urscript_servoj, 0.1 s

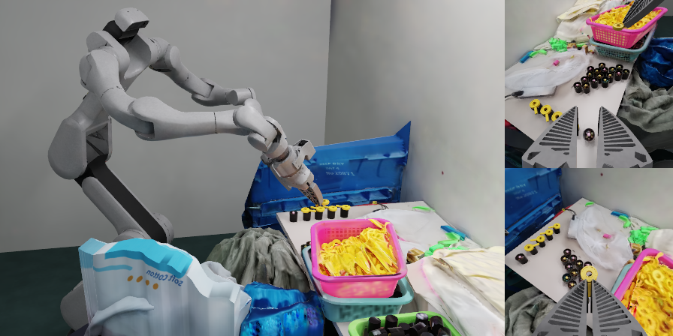R joints 13 -37 -64 -72 30 -40 44, 706 -73 203, 36 51 -78, 88 -47 9, 5. L joints 45 55 18 -125 -55 56 9, 557 159 153, 64 -33 -70, -54 -84 -9, 37. Camera 1068 -1665 907, -32 88 -34, 94 34 0
servoj([0.2201, -0.6437, -1.1100, -1.2531, 0.5164, -0.7055, 0.7603]) # right
rq_move(244) # right
servoj([0.7846, 0.9514, 0.3208, -2.1811, -0.9554, 0.9690, 0.1493]) # left
rq_move(176) # left

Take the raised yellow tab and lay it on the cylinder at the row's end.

servoj([0.2080, -0.6445, -1.1422, -1.2731, 0.4856, -0.6135, 0.7976]) # right
rq_move(255) # right
servoj([0.7264, 1.0318, 0.3780, -2.1432, -0.8743, 0.8872, -0.0135]) # left
rq_move(174) # left
